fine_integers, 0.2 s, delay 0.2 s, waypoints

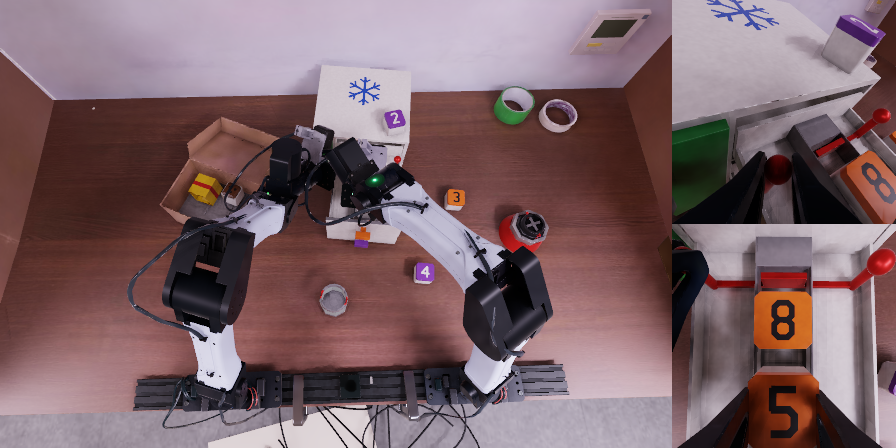R 398 -40 133, 47 -6 -88, -12 -99 0, 40. L 496 17 121, 65 -67 -36, -59 -74 31, 17. Camera 29 34 894, 36 -1 -93, -2 -100 0
39765,-4005,13280,30109,-1866,7596,3975,49632,1746,12073,21281,-4972,12578,1663

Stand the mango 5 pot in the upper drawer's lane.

42994,-4387,12962,30166,-2081,8013,2032,49626,1747,12073,21202,-5023,12585,0
